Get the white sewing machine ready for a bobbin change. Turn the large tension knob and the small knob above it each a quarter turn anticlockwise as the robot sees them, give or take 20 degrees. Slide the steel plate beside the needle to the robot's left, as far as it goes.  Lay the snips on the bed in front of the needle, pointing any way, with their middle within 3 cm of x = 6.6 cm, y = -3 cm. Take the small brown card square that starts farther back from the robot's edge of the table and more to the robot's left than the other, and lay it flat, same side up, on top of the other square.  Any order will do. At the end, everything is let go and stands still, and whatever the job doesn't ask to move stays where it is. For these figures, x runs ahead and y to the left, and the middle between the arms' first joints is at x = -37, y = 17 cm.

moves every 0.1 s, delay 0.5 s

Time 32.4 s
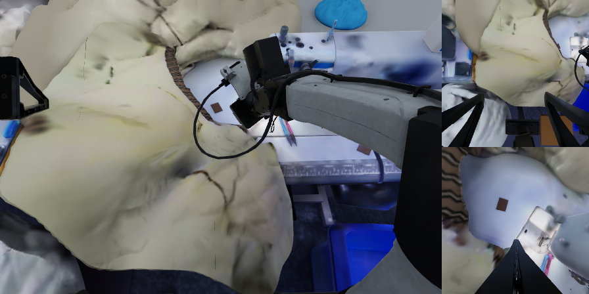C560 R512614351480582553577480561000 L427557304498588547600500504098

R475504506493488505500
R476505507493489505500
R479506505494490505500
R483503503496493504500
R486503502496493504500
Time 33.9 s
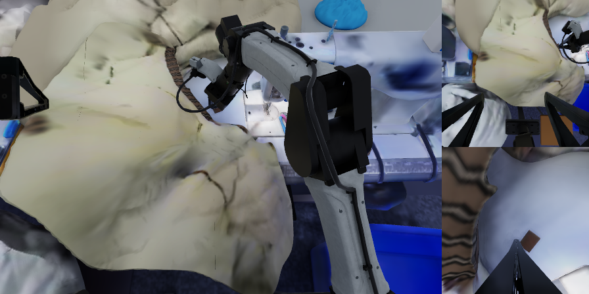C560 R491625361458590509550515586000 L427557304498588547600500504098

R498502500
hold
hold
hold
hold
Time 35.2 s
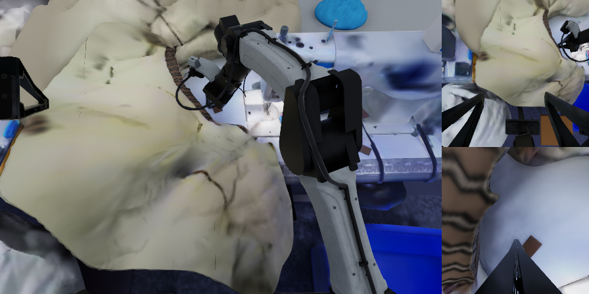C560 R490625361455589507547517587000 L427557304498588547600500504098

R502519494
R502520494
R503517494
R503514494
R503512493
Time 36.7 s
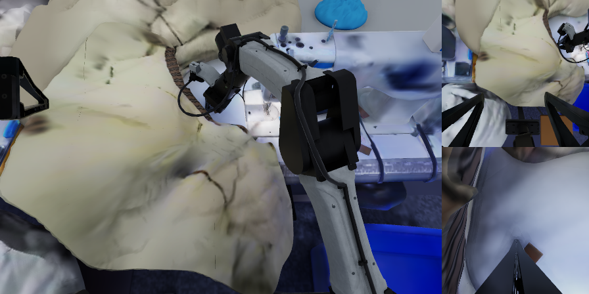C560 R489630363453588509546516587000 L427557304498588547600500504098

R510512493497504495500
R515512492497508494500
R519513494497512491500
R522512495496516489500
R525512500497520487500
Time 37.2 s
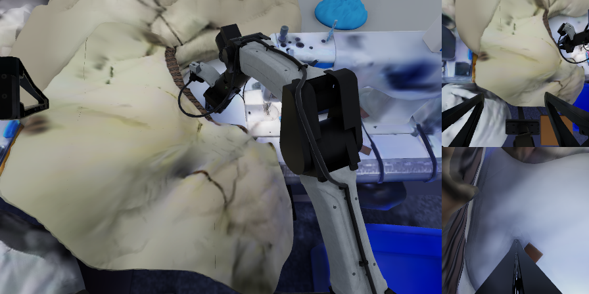C560 R489630363452587509546516587000 L427557304498588547600500504098

R528513503498522485500
R531513506498524484500
R534513509499524483500
R537513511499522483500
R536513510500519484500
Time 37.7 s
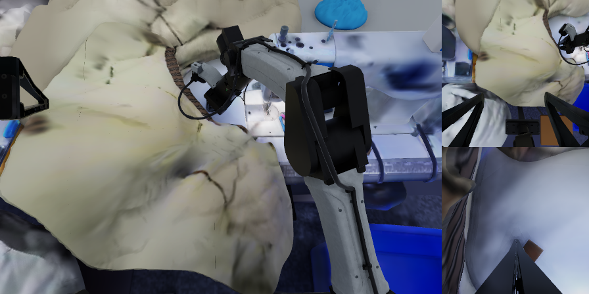C560 R490630362453587513552515584000 L427557304498588547600500504098

R535513510500516486500
R532513508500514487500
R532513508500512487500
R533513509500512488500
R534512509500512488500
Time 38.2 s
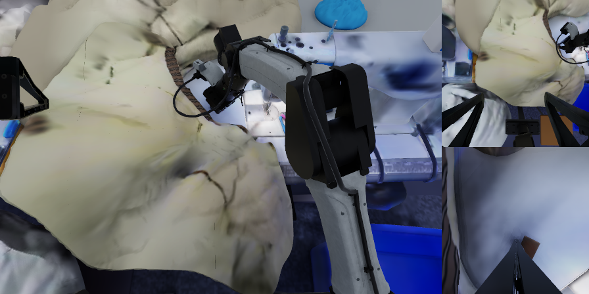C560 R493630364463591519567512573000 L427557304498588547600500504098

R535513509499512488500
R533513508499511489500
R530512508500510491500
R525512507499508492500
R523513504499507492500
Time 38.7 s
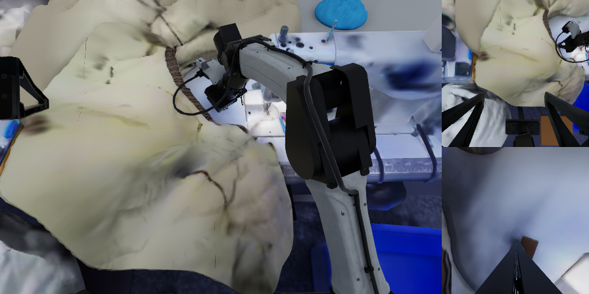C560 R495630365468592523573508568000 L427557304498588547600500504098

R523512505499507493500
R522512504499507493500
R521512504499507493500
R519512503498506493500
R516512501498505494500
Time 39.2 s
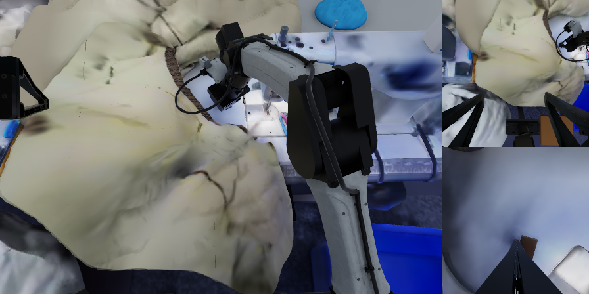C560 R498630367473593524576505565000 L427557304498588547600500504098

R512511501499503496500
R508511499499502497500
R508511498498501497500
R508511498498501497500
R508511498498501497500
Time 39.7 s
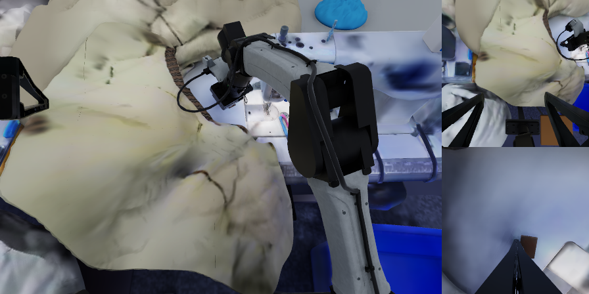C560 R501630368476594526578503562000 L427557304498588547600500504098

R508511498498501497500
R504501498498503497500
R499491499497506496500
R497483501498511497500
R492476503500515498500
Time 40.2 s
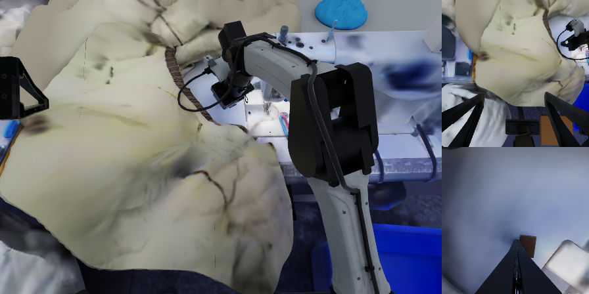C560 R501630368477594526579502561000 L427557304498588547600500504098

R488476504502511501500
R484477506504506503500
R481477505505501505500
R479477504505499506500
R478477504505497506500
R478477504505497506500
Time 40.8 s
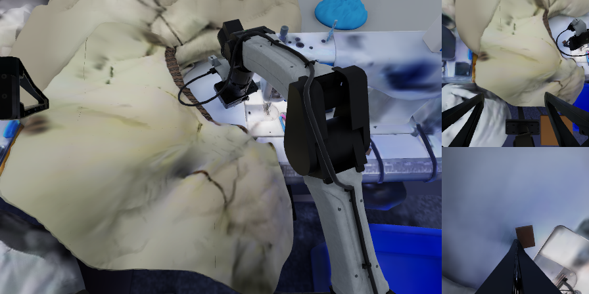C560 R507631367489597522587498550000 L427557304498588547600500504098

R479478503505497506500
R484483501504497505500
R489485501503498504500
R495486501502499503500
R498487501502499503500
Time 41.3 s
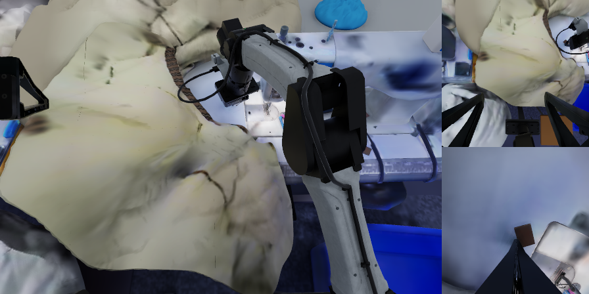C560 R507630368492597523589497545000 L427557304498588547600500504098

R498487502502499502500
R499488502
R501492502
R501496501
R501498500
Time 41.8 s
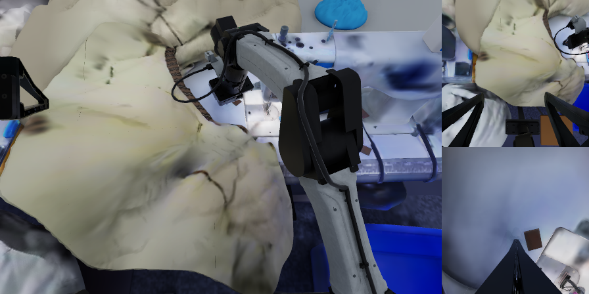C560 R503628368489596524588499547000 L427557304498588547600500504098

R502499500
hold
hold
hold
hold
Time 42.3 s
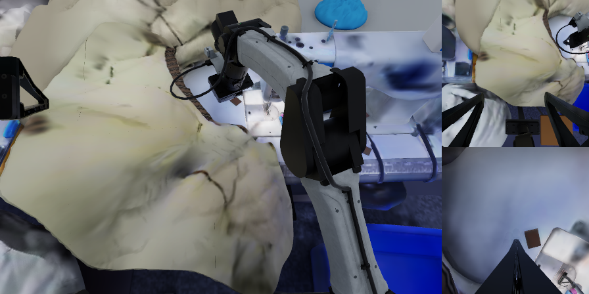C560 R502625369487596526588500547000 L427557304498588547600500504098

hold
R501499501503508500514
R502498502506515500509
R506498502507522500511
R507502499506525499500
R509506498505527498511
R511508497505529497508
R512507497505530497512
R513505497506530497509
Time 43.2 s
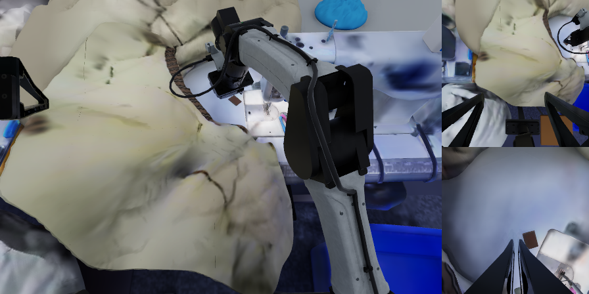C560 R502622371486593533591499542010 L427557304498588547600500504098

R513504497507530497512
R514504496507530497509
R514505495507531497513
R514506495507531497509
R515509495507531497508
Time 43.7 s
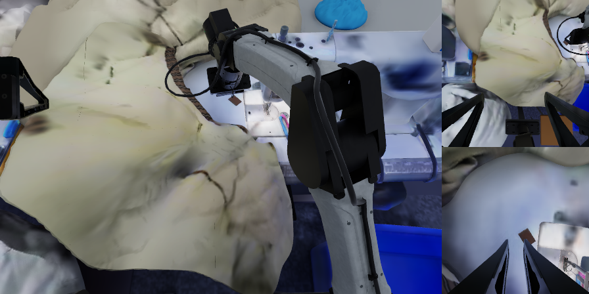C560 R504620371497590544599496513027 L427557304498588547600500504098

R515511497507531496500
R515516502507531496500
R513521507508530497500
R511530505505523496500
R510535502502519496500
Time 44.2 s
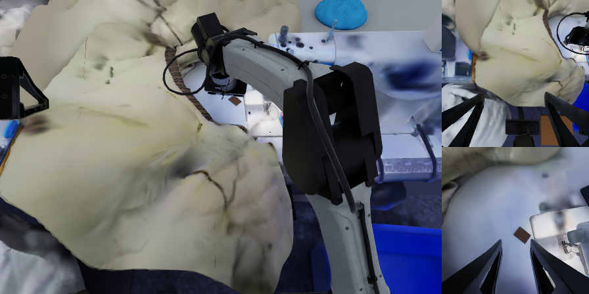C560 R506618370514585550598495480046 L427557304498588547600500504098

R508533502501516496500
R507531503501515496500
R506531503501514496500
R506533503501513495500
R506531501500511495500
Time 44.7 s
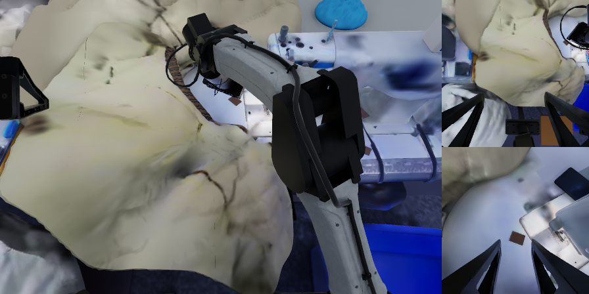C560 R509616371529581550587498451049 L427557304498588547600500504098

R505529499500508495500
R504526499500505495500
R503524498499504495500
R503525498499503495500
R503525498498503495500
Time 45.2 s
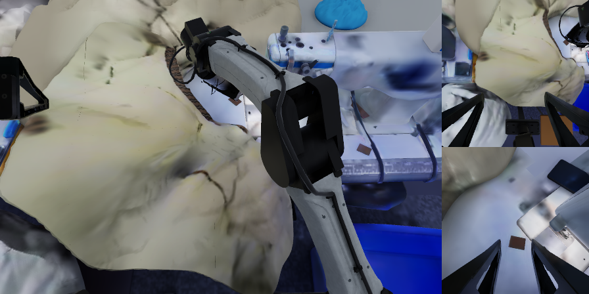C560 R511619373536580547579500439049 L427557304498588547600500504098

R503523497498502495500
R502517498498501497500
R502506499
hold
hold
